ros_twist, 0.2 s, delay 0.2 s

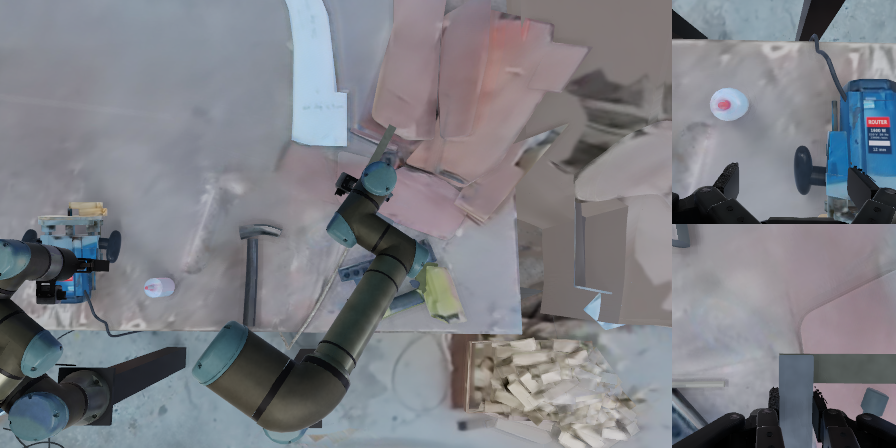R 542 -492 127, -3 7 -100, 88 -46 -6, 27. L 365 196 247, 0 0 -100, -1 100 0, 87. Camera 315 -424 1397, 14 0 -99, 1 -100 0

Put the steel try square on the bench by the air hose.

right_twist: {linear: {x: -0.204, y: 0.240, z: -0.064}, angular: {x: -0.07, y: 0.01, z: -0.66}}
right_gripper: {position: 0.000}
left_twist: {linear: {x: 0.000, y: 0.000, z: 0.000}, angular: {x: 0.00, y: 0.00, z: 0.00}}
left_gripper: {position: 0.087}
